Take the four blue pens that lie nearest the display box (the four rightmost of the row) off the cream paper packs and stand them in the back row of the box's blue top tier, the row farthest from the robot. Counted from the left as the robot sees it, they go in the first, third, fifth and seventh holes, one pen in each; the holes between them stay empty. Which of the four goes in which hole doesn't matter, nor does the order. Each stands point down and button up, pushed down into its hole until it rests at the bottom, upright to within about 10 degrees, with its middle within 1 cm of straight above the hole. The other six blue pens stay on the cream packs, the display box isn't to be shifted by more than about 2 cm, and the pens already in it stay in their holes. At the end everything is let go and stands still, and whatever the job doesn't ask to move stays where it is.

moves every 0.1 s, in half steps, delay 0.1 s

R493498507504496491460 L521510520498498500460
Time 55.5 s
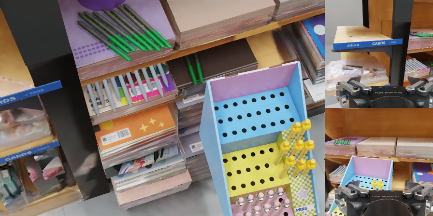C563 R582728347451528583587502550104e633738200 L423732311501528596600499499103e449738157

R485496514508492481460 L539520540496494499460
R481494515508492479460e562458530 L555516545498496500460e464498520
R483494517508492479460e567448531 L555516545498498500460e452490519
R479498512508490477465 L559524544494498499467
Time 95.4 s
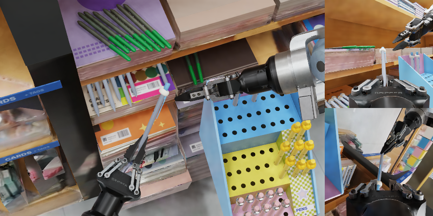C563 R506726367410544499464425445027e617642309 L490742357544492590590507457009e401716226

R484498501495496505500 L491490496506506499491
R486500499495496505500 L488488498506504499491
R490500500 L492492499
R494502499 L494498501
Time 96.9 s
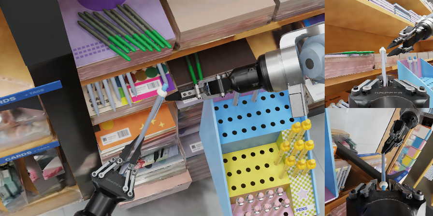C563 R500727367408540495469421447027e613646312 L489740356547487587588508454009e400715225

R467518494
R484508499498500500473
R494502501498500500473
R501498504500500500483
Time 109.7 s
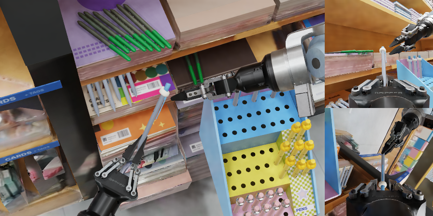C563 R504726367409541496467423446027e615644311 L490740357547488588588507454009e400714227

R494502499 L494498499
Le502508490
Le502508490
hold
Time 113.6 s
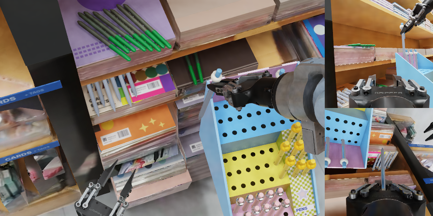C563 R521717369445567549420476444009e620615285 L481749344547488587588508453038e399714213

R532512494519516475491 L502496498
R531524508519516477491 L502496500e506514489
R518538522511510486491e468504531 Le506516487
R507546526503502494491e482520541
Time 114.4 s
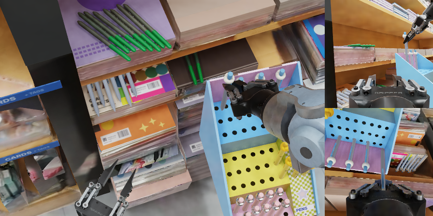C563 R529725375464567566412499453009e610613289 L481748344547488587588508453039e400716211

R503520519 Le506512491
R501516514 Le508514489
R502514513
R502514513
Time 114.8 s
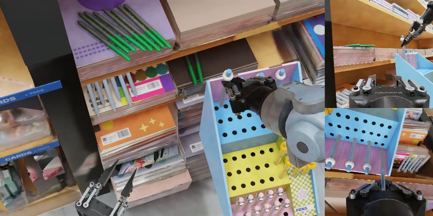C563 R529728378464567566412499453009e609615292 L481748344547488587588508453039e401717210

R502512511
R502512511
R500510508
R501506504 Le505510493
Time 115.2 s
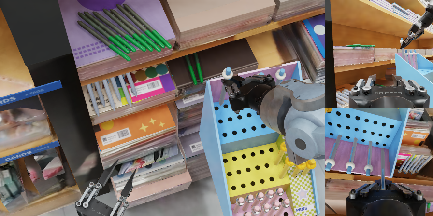C563 R529730380464567566412499453009e608616294 L481748344547488587588508453039e401718210

Le505510493
hold
hold
hold
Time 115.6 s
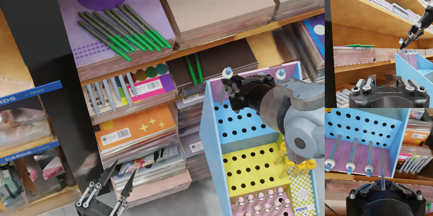C563 R529731380464567566412499453009e607616294 L481748344547488587588508453039e402719209

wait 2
R496504499
R492506499
R490506498
R488504500500500498491
R492508499
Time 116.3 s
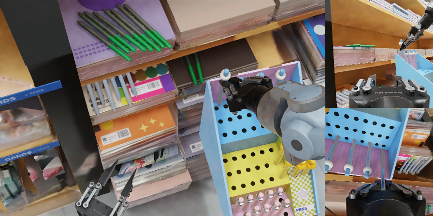C563 R528732380465567566412500453009e606617295 L481748344547488587588508453039e402719209

R494512499
R498512500
R498512500
R500512500
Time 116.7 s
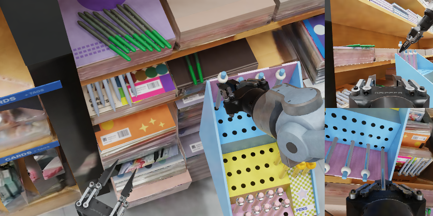C563 R527734380465567566412500453009e605617297 L481748344547488587588508453039e402719209

R500512498
R500514500
R500516500
R502512500
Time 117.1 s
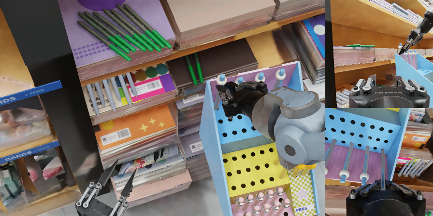C563 R527737380465567566412500453009e604619298 L481748344547488587588508453039e402719209

R502512500
R502514500
R502514498
R502512500
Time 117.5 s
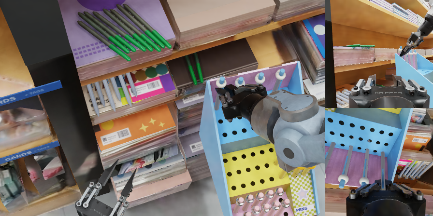C563 R527740380465567566412500453009e603620300 L481748344547488587588508453039e402719209

R500514500
R500512500
R500512500
R502514500
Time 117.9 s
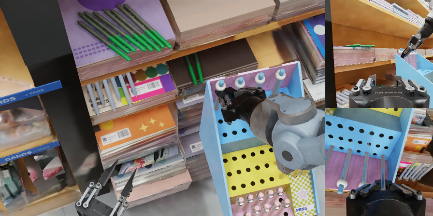C563 R527742380465567566412500453009e602621301 L481748344547488587588508453039e402719209

R502514500
R502508500
hold
hold
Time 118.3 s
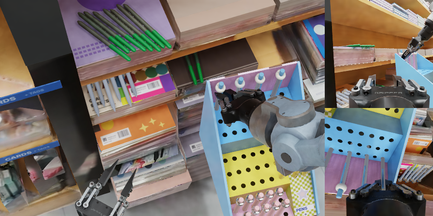C563 R527744380465567566412500453009e602622302 L481748344547488587588508453039e402719209

hold
R500500500500502500514
R500500500500502500508
R498500498500500502506
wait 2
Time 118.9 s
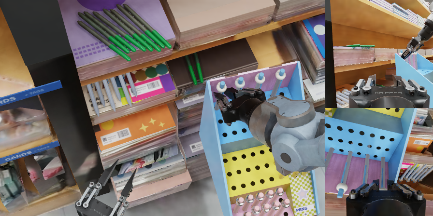C563 R527744381465566566412500453017e602622302 L481748344547488587588508453039e402719209

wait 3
R507484483
R516470466
R521446463500500498523
R521432463500500498523
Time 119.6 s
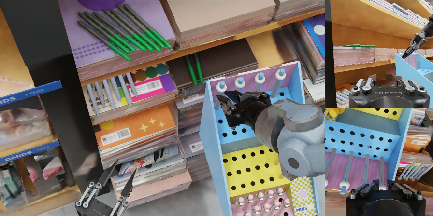C563 R529740376465567566412500453020e606619298 L481748344547488587588508453039e402719209

R516418468500500500515
R518418469
R509448483
R503482494
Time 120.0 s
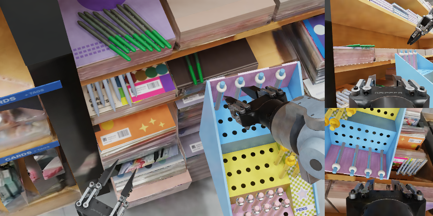C563 R532725370465567565412500453039e613612286 L481748344547488587588508453039e402719209

R503502496
hold
hold
hold
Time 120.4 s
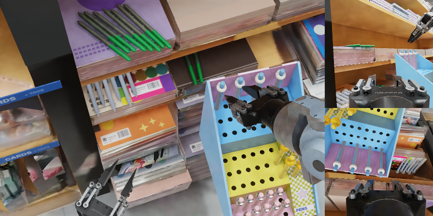C563 R533724369465567566412500453039e614611284 L481748344547488587588508453039e402719209

hold
hold
hold
hold
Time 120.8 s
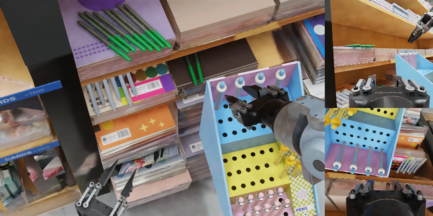C563 R533724369465567566412500453039e614611284 L481748344547488587588508453039e402719209

hold
hold
hold
hold
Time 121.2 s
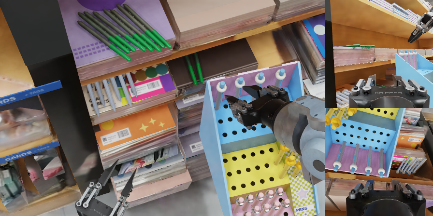C563 R533724369465567566412500453039e614611284 L481748344547488587588508453039e402719209

hold
hold
hold
hold
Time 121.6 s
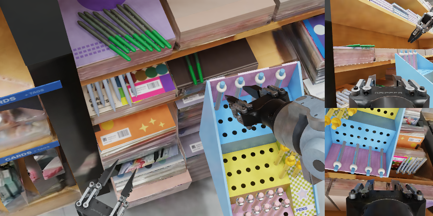C563 R533724369465567566412500453039e614611284 L481748344547488587588508453039e402719209

done
